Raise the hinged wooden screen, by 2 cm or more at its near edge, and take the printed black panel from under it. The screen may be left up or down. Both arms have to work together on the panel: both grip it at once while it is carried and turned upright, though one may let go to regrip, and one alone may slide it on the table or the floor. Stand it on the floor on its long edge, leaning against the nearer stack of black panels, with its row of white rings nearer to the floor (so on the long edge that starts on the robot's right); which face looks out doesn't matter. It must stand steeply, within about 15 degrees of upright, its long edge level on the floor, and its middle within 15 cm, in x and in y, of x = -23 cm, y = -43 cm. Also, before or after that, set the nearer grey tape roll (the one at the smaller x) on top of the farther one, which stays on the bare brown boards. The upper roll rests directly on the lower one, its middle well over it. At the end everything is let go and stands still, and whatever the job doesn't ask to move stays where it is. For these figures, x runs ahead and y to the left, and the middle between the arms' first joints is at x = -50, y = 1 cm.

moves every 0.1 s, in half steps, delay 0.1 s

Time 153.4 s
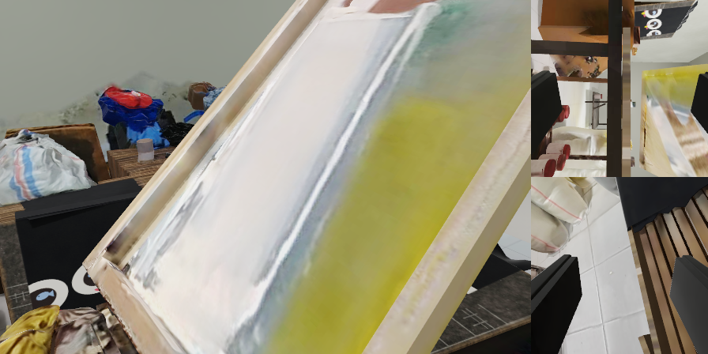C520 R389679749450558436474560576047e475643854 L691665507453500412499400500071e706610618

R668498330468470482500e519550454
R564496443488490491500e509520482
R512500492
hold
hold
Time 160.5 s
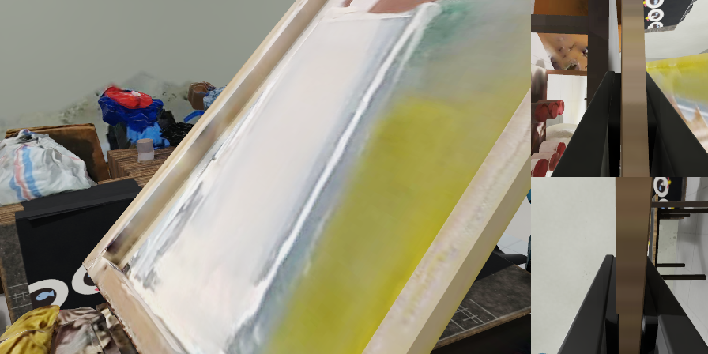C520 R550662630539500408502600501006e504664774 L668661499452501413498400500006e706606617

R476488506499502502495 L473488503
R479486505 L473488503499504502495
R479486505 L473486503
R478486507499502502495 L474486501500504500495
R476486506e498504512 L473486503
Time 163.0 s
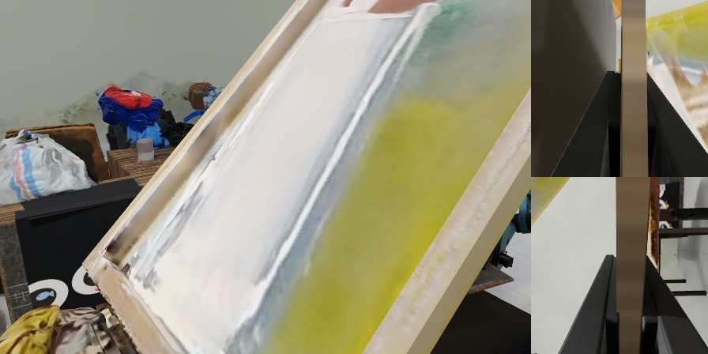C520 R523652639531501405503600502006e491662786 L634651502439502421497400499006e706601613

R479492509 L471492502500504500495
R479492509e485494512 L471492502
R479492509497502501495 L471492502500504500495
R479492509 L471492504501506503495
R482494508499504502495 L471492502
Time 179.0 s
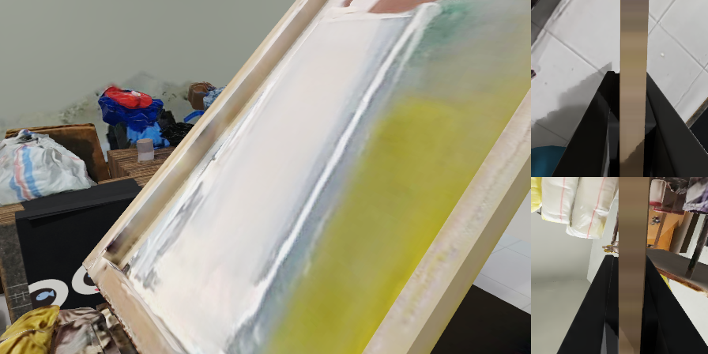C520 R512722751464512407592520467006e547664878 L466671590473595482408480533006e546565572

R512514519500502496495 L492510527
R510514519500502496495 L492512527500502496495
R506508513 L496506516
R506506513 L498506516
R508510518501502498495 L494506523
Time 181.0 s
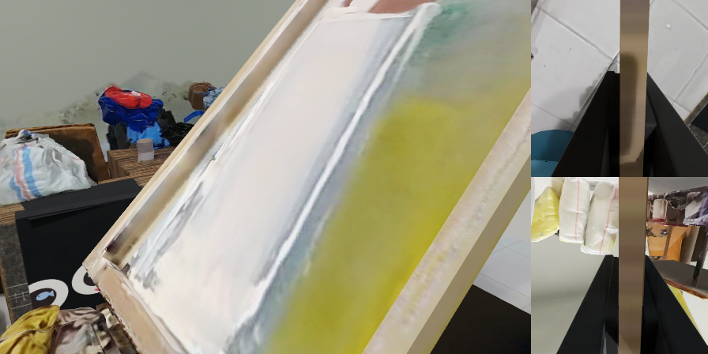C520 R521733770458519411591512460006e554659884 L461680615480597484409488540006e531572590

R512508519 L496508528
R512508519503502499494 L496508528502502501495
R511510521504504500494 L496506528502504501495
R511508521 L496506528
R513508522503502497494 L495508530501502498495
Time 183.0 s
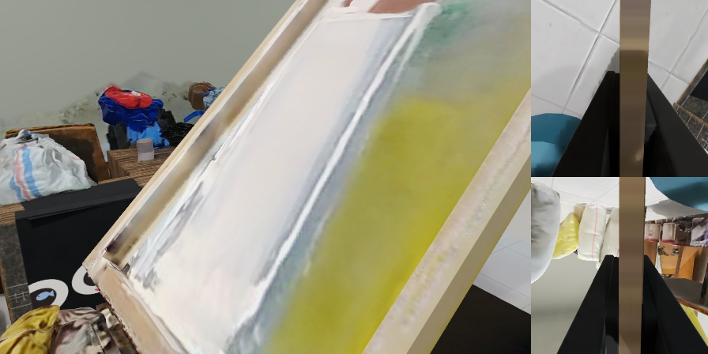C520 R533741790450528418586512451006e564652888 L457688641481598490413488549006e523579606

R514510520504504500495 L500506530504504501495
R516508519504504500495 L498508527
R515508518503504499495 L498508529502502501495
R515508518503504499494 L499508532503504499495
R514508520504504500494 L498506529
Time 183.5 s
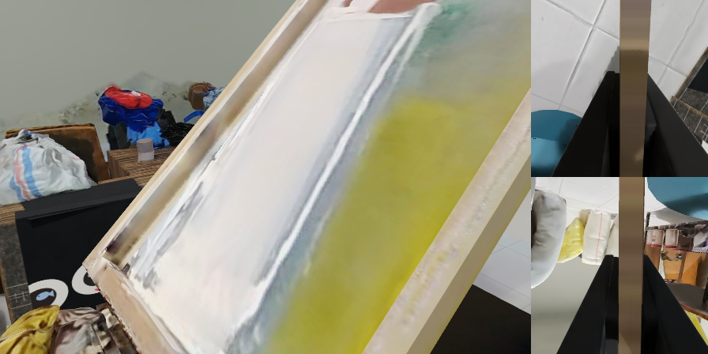C520 R536743795447531421585514449006e566652888 L457690648480598492415487551006e522580609

R514508520 L500506530502504501495
R508504512503502499494e497498501 L499504519
R509504510503502499494 L499504519502502501495
R513506516503504499494 L500506523502502501495
R516510519504504500494 L500508528503504499495
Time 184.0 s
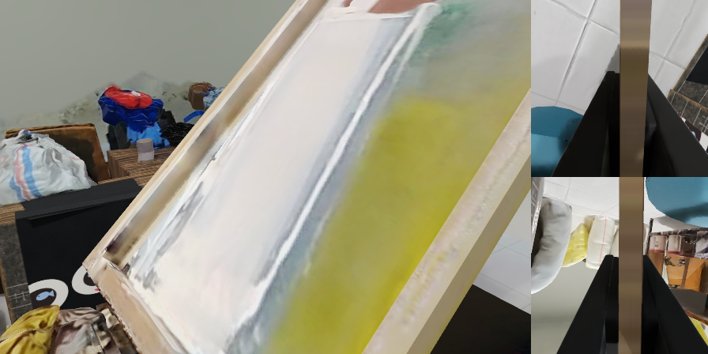C520 R539745799445533423583515447006e568651888 L457691654480598494416486553006e521582613

R517510517504504500494 L500508530504504500495
R517508517504504500494 L500510530
R517508517504504500494 L500508528502504501495
R516508519504504500495 L502508530502504501495
R515508518504504500494 L502508530504504501495
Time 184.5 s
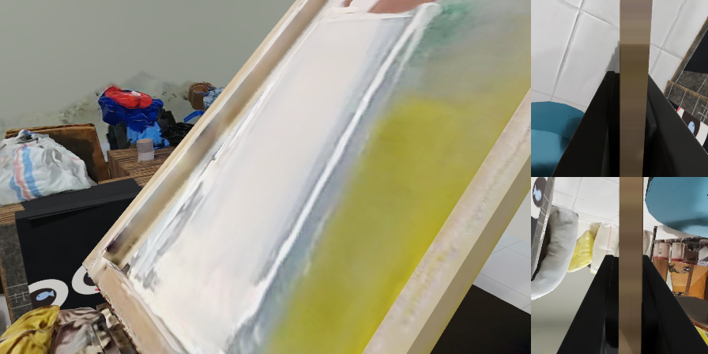C520 R543747804443537427581516444006e571650887 L457693661479598497418484556006e520585616

R509506510 L500506517
R512506509503502499495 L501506515
R514508514503504499495 L502508524503504499495
R517510517504504500495 L502508530
R518510515504504500495 L500508530504504501495
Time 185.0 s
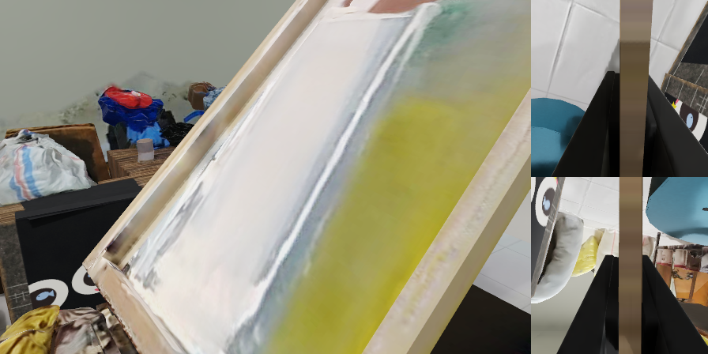C520 R546749808441539430580517442006e574650886 L457695667479598500420483558006e519587619

R520508516504504500494 L502510530
R520508516505504498495 L502510529502504501495
R517510517505506498495 L502508529503504499495
R517510517504506500494 L502508529504504500495
R512506509 L502506518
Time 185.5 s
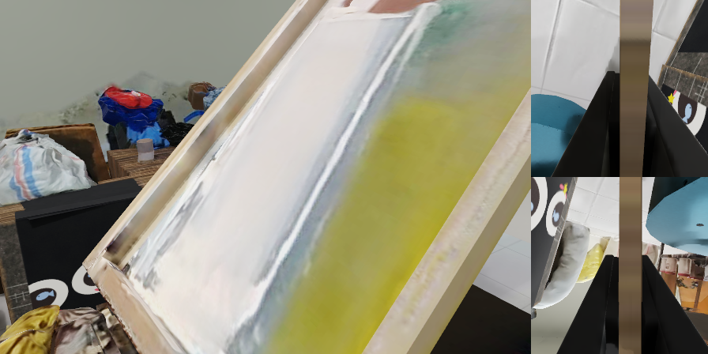C520 R550751812438542434578519440006e578649885 L457698674479598502422482560005e519590622

R512506509503502499495 L502506518502502501495
R514508514504504500495 L502508524502504501495
R518508515504504500495 L502510529504504501495
R519510513504504500495 L502510529504504501495e500522506
R518510515504506500495 L503510527503504499495e500524506
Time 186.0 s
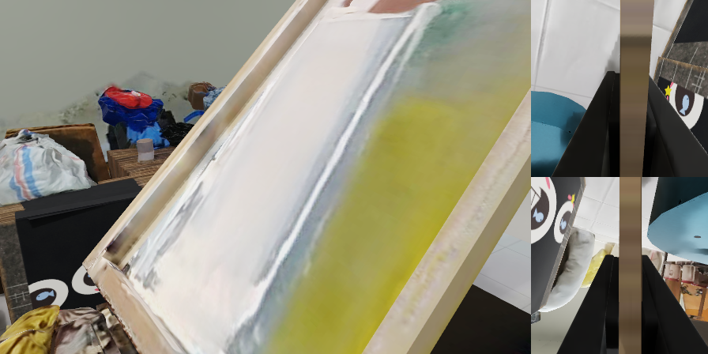C520 R554753816436545438575521437006e581650883 L457700680478597506425479562005e518592625

R520510514505506498494 L504512529504504500495
R520510514505504498494 L504510529504504501495
R518510515504504500495 L503510527504504501495
R512506509 L502506518
R512506507503504499494 L502506518503502499495
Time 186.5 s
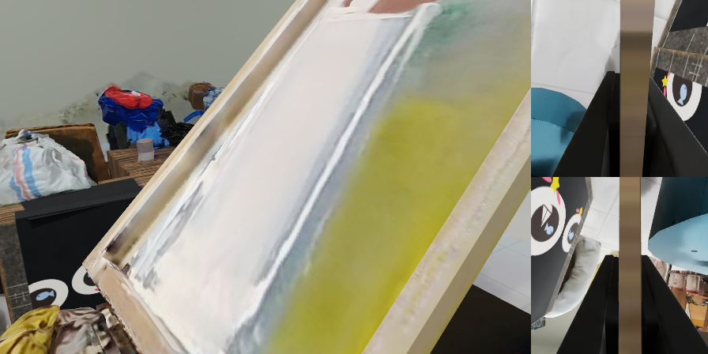C520 R559756820434548443573523435006e585650881 L458703687478597509427477565005e518597627

R517508513503504499494 L502508524503504499495
R519510513505504498495 L504510529503504499495
R519510513505506498495 L504510529504504501495
R519510513504506500494 L502510529504504501495
R519512513504506500494 L503510527504504500495
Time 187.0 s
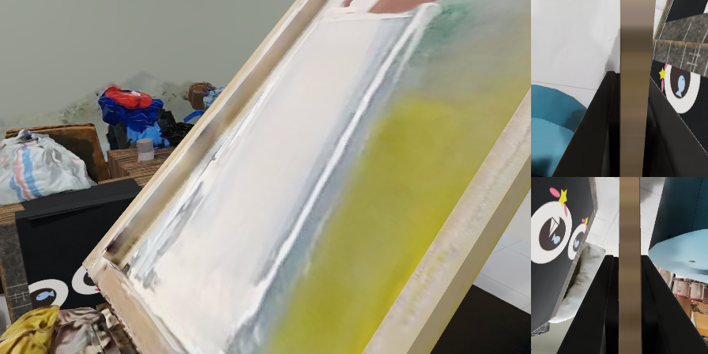C520 R563758823432551448570525433006e589650878 L458705693478597512430476567005e518600630

R520510514505504498494 L505510527504506500495
R519510511505504498494 L505510527
R512506509 L502506518
R511506506503504499495 L500506517502502501495e503520503
R512506509 L501508520504504501495e503522503
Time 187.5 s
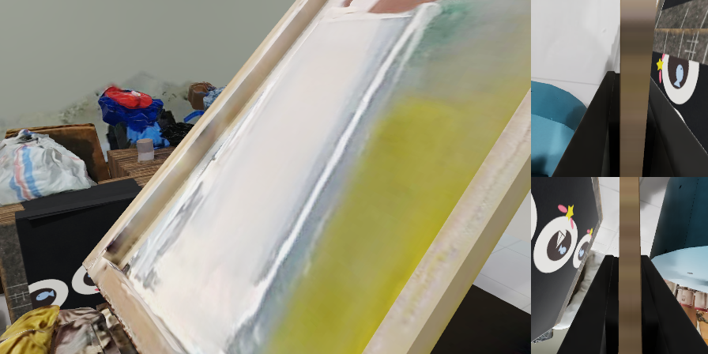C520 R567761826430554452568526431006e592651875 L459707699479596515432474569005e519603634

R514506507503504499494 L505508521
R512506509 L505506517503502499495
R511506506503504499495 L502506518
R509506505 L501506515502502501495
R509506505503502499495 L503504514502502501495
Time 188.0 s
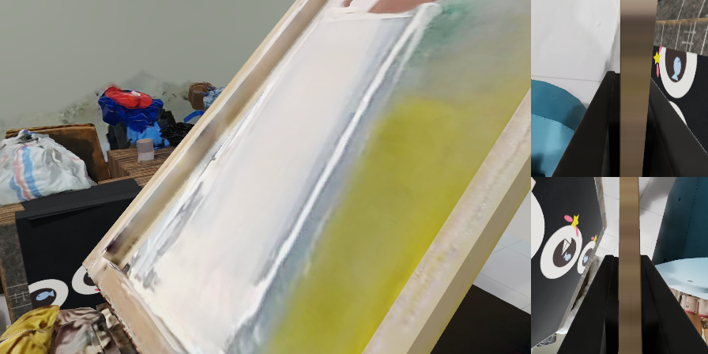C520 R570763828429556456566528430006e594652872 L459709703479596518434472570005e519607635

R509504505 L502504511
R507502505502502501495 L500504511503502499495
R505504504 L502504511
R506504502501502498495 L500502511
R506502502 L501502509502502501495
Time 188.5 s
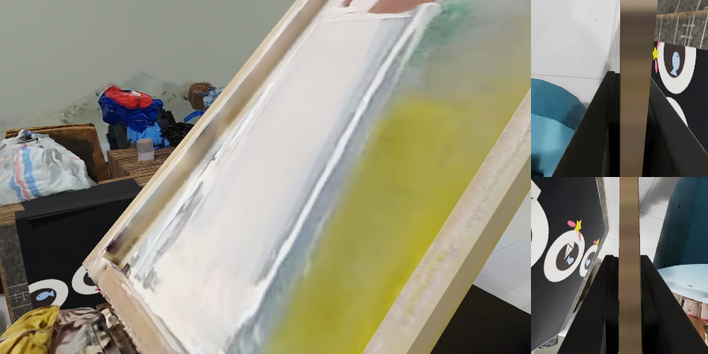C520 R571764830429556458564529429006e596652870 L460710705479596519435472571005e520609637

R506502502502502501495 L502502507
R505502504 L502502507
R504502501 L502502507
R504502501 L502502507
R504502501 L500502506
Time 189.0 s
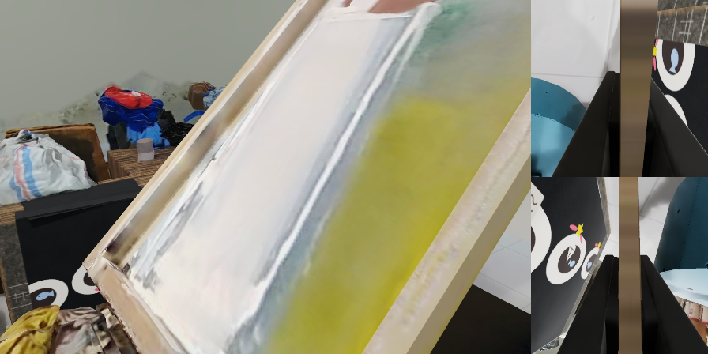C520 R573764831428557460564529429006e596653869 L460711707479596520436471571005e520610638

R504502501503502499495 L500500506e502514501
R503502503 L500500504502502501495e503514499
L502502507
R504500501 L500502504
R504502501 L500502506
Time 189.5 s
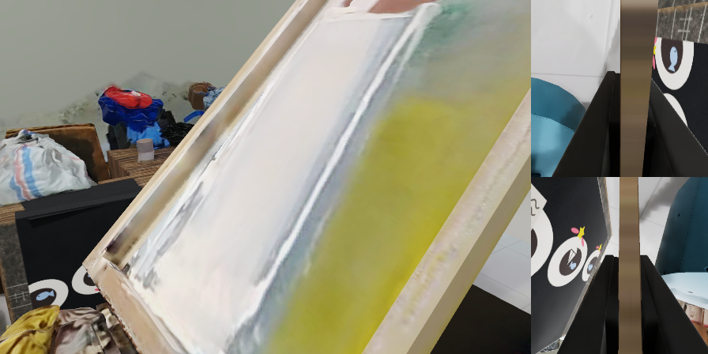C520 R573765831428558461563530428006e597653868 L460712708479595521437470571005e520612638

R504502501 L502502507
R502502501500502500495 L502502505
R504502501 L500500504
hold
hold
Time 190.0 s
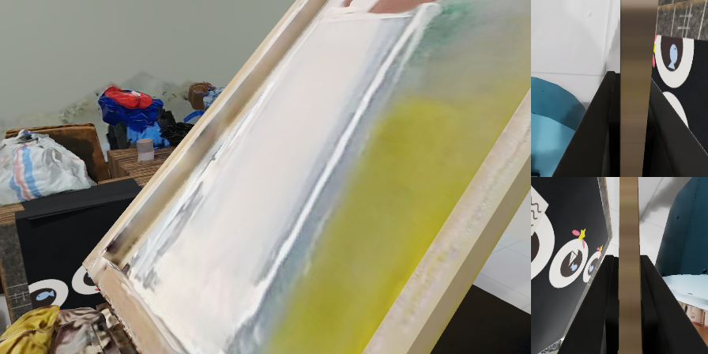C520 R574765832428558462563530428006e598653867 L461712710479595521437470572005e521612639

hold
hold
R500502500 L499502502
R500504500 L500504500
R498504499 L500504500
L500504500
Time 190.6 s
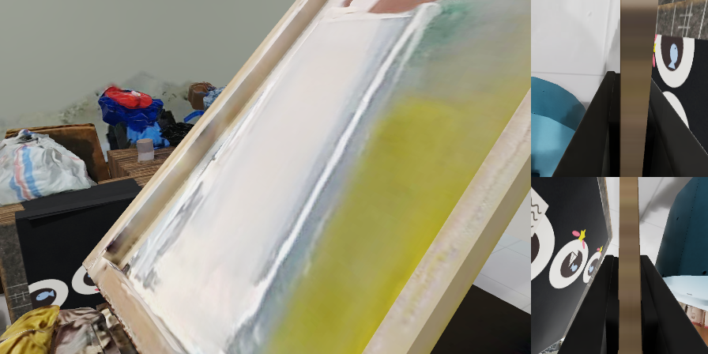C520 R575766832428558462563530428006e598653867 L461712710479595521437470572005e521613639

R500504500 L500506500
R500506500 L500504500
R500504500 L500504500
R500504500 L500504500
R500504500 L500504500
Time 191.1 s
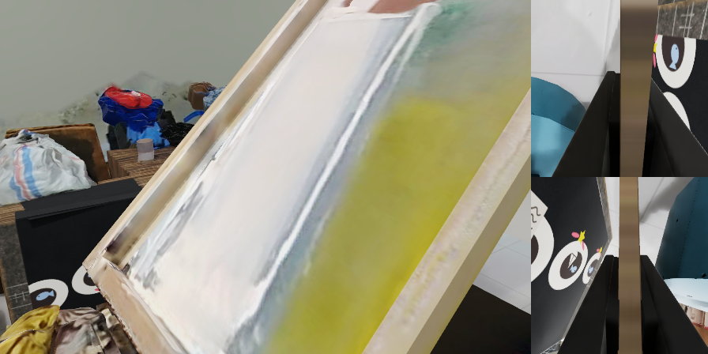C520 R575767832428558462563530428006e598654865 L461714710479595521437470572005e521613639

R498504499 L500504500
R500504500 L499506502
R500504500 L499504502
R500504500 L502504501
R500504500 L500504500
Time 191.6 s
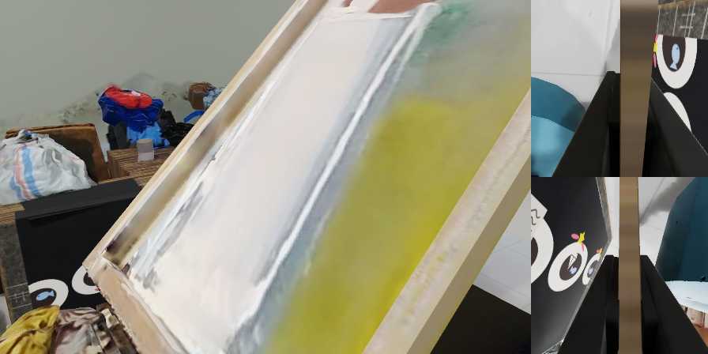C520 R575768832428558462563530428006e598655864 L461715710479595521437470572005e521614640

R500506500 L500506500
R500504500 L500506500
R498504499 L500504500
R500500500 L500500500
R500500500
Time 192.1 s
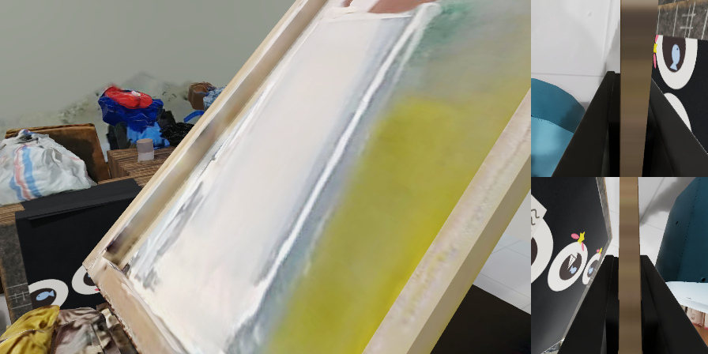C520 R575768832428558462562530428006e598656863 L460715710479595522437470572006e521615640

hold
hold
L500502500500500500540
L500500500500500500540
L500500500500500500531
L500500500500500500515
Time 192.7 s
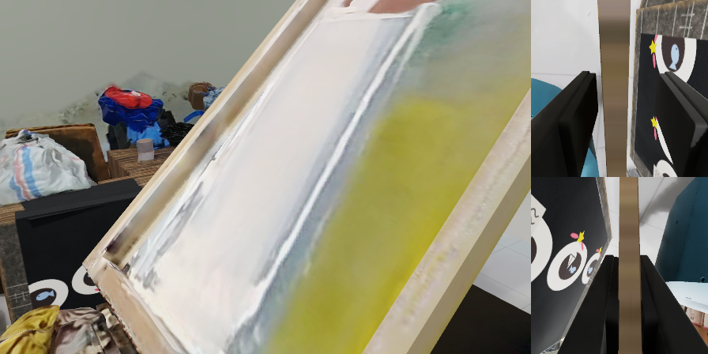C520 R575768832428558462563531428006e598656863 L460715710479595522437470572038e521615640

hold
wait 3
L503488497
L505478493
R499500502 L503472492
R499498502 L503472491
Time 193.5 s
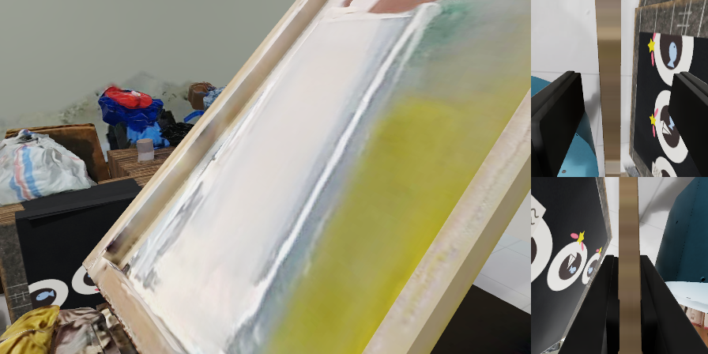C520 R574768832428558462562530428006e598656863 L461712710479595522437469572046e521612638

L505472493
R499500502 L505472493
L505472493
R497498501 L503472491
L502484494
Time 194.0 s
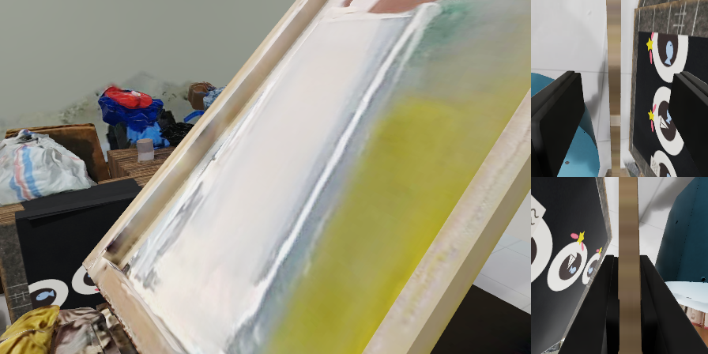C520 R574768832428558462562530428006e597656864 L463705709479595522437469572046e519606634

R492498510497500497495 L501486496
R486494516496500494495 L504482495
R482492521494500493495 L504478495
R483494523494500493495 L504478495
R483494523494500493495 L503478492
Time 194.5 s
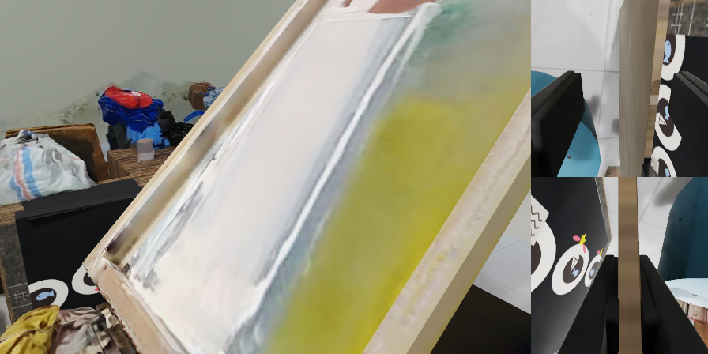C520 R571767835430559460563525427006e595653870 L464700707479595522437469572046e519602632

R481492523494500493495 L503476492
R485494518495500496495 L502480494
R485496518495500496495 L501492498
R482496521493498495495 Le501510496
R481496523494500493495 Le501510496
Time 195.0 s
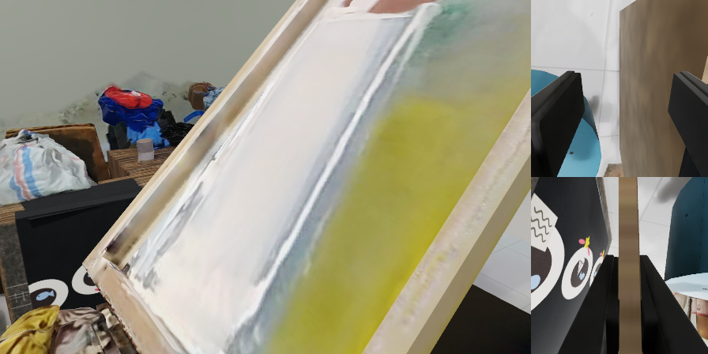C520 R567766840433560456564517425006e590650877 L464696706479595522438469572046e519599630

R483498523494500493495
R481496523493500495495
R481496523493500495495
R482496521494500493495
R481498523494498493495
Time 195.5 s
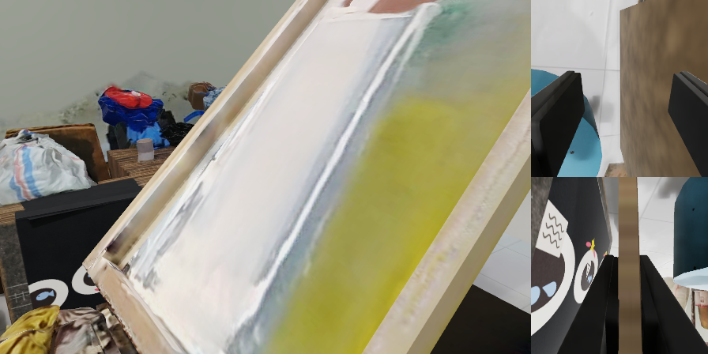C520 R562765845436561452565508424006e584648882 L465696707479595522438470572046e519600629

R481500523493498495495
R481500523495500496495
R481500523496500494495
R481500523496498494495
R482500521495498496495
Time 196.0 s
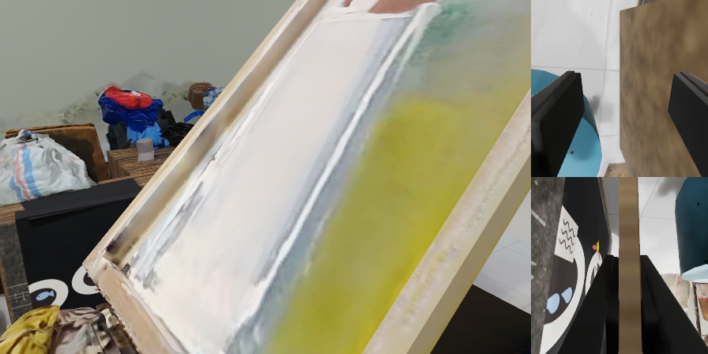C520 R558764851440561448565499424006e579647886 L465696707479595522438470572046e519600629

R482500519495498496495
R489500513
R490500511496500499495
R491502514496500499495
R489504513499498497495
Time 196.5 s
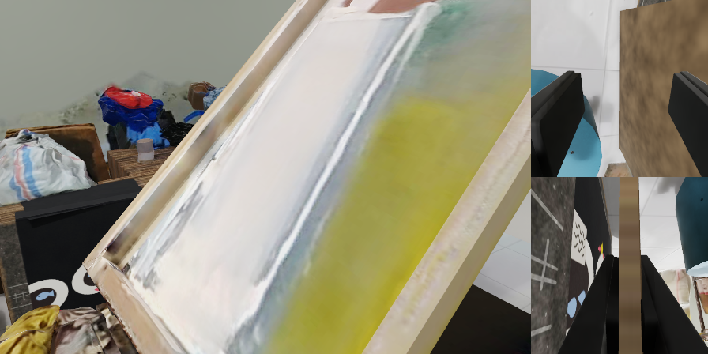C520 R554764855442561445565493424006e575647888 L465696707479595522438470572046e519600629

R490502511499498497495
R490500511
R490502511498498499495
R492502510
R493502508500498500495 Le501510496
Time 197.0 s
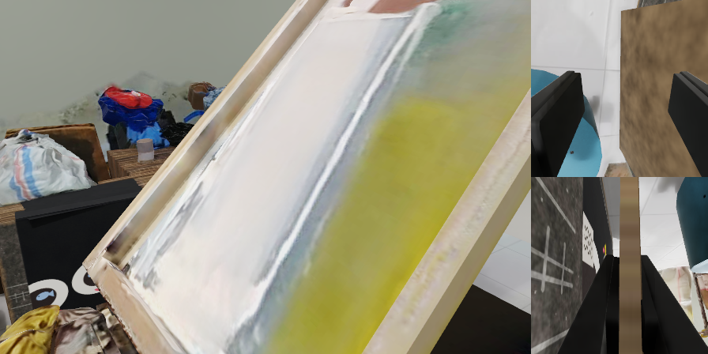C520 R552765858444561443564488424006e573648888 L465696707479595522438470572046e519600629

R493500506 Le501512496
R493500506500498500495
R495502507
R493502506500498500495
R494500504
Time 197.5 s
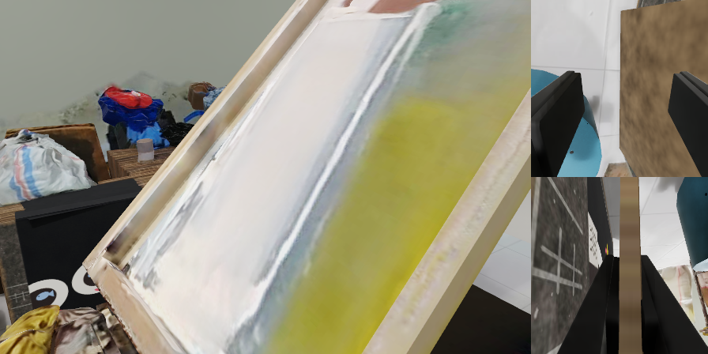C520 R550765859445561442564486424006e572648888 L465696707479595522438469572046e519601629

R496500505
R496500505500498500495
R496500505
R496502505
R497502503
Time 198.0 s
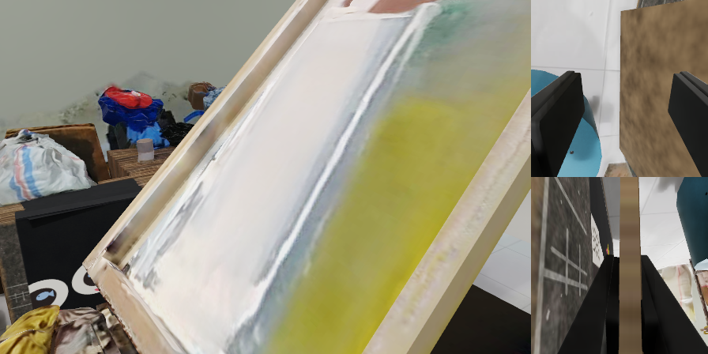C520 R549765860446561442564484424006e571649888 L464696707479595522438469572046e519601629

R497500503500498500495
R496500505
R496500505
R496500505
R496500505500498500495
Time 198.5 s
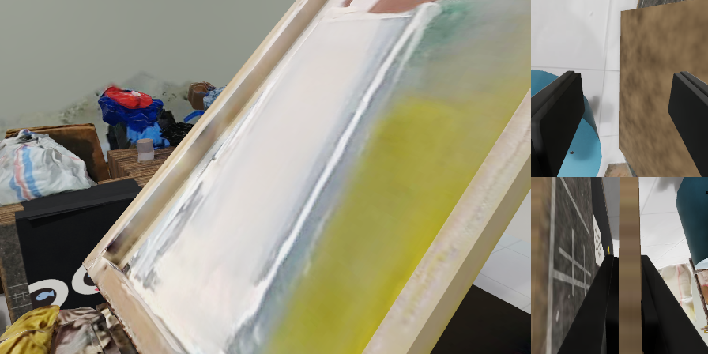C520 R549765861447561441564483425006e571649888 L464696707479595522438469572046e519601629

R497502503
hold
hold
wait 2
R499498502501500503518
R499498504500500504518
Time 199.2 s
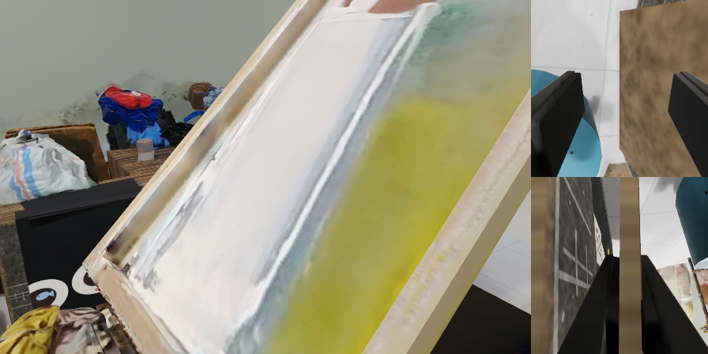C520 R548766862447561441564482425009e570649888 L464696707479595522438469572046e519601629

R522470527501498503511
R545442546
R552424556
R547418552
R539408544
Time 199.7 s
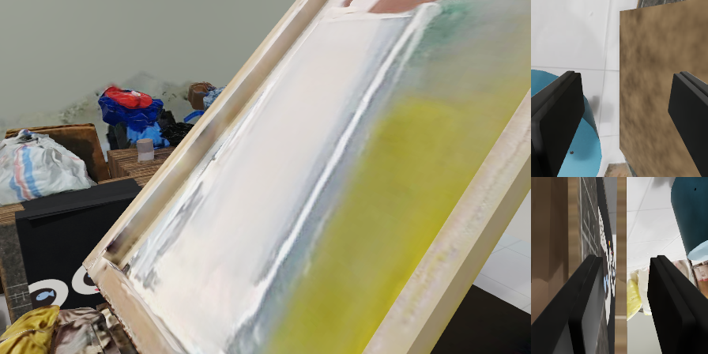C520 R556754870446560440564482425023e572641893 L464696707479595522438469572046e519601629

R530402535
R515442523
R505484508
hold
hold
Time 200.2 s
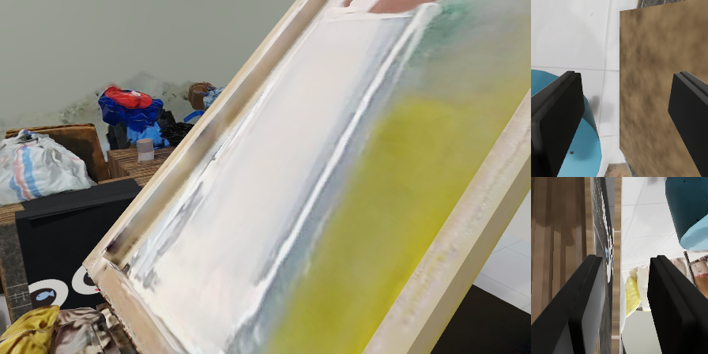C520 R561739877447561441564483425023e571628901 L464696707479595522438469572046e519601629

hold
hold
hold
hold
hold
hold
